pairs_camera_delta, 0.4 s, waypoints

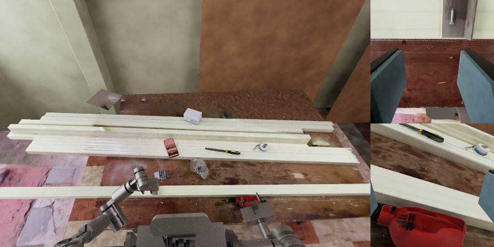R 372 429 1131, -7 -45 89, 95 -30 -8, 82. L -225 403 1170, -1 62 79, 100 -1 1, 40. Camera 1280, 0 -66 -75

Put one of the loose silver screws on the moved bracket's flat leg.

done
